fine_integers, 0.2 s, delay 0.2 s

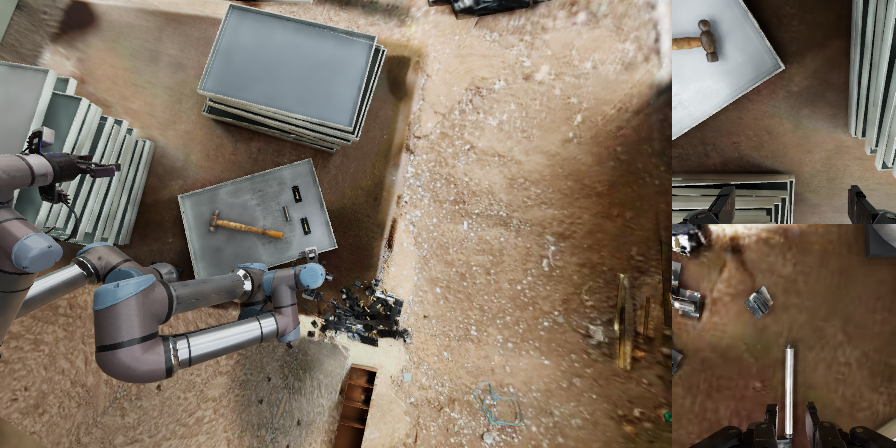R 221 -396 53, 0 0 -100, 4 100 0, 26. L 376 295 410, 45 -1 -89, 2 100 0, 88. Camera 283 -453 1211, 13 4 -99, 28 -96 0
22057,-39591,5286,641,31385,-14,2578,37617,29485,41046,259,26721,-40,8758

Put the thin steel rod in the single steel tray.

21742,-39619,4805,640,31379,-34,2592,37618,29484,41051,260,26720,-40,8760
